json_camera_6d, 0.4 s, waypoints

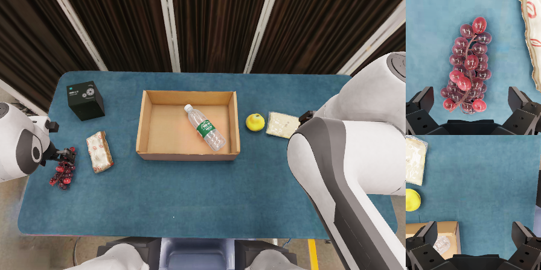R 249 42 561, -1 37 93, -4 93 -37, 85. L -518 100 782, -12 46 88, 99 -3 15, 85. Camera 855, 1 -36 -93
{"right": {"position": [0.249, 0.042, 0.561], "rotation": [0.999, 0.037, -0.003, -0.035, 0.930, -0.365], "gripper": 0.085}, "left": {"position": [-0.518, 0.100, 0.782], "rotation": [-0.095, -0.887, 0.452, 0.988, -0.028, 0.153], "gripper": 0.085}}

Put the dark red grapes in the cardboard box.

{"right": {"position": [0.249, 0.042, 0.561], "rotation": [0.999, 0.037, -0.003, -0.035, 0.930, -0.365], "gripper": 0.085}, "left": {"position": [-0.526, 0.124, 0.832], "rotation": [-0.093, -0.885, 0.456, 0.988, -0.025, 0.151], "gripper": 0.085}}
